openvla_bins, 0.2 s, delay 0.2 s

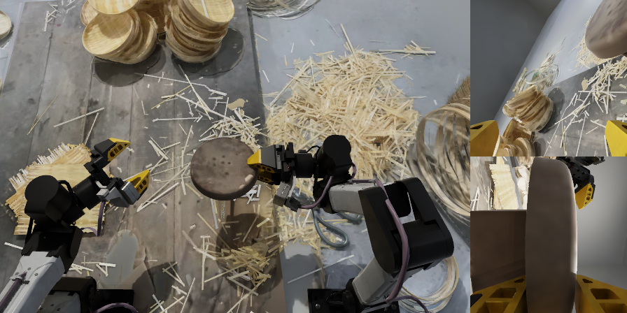R 39 21 788, -100 0 0, 0 -50 -86, 27. L -216 8 745, 72 -60 35, 37 76 53, 76. Camera 984, -1 -43 -90

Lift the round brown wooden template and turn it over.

128 128 128 128 128 128 0 144 132 137 157 133 159 207
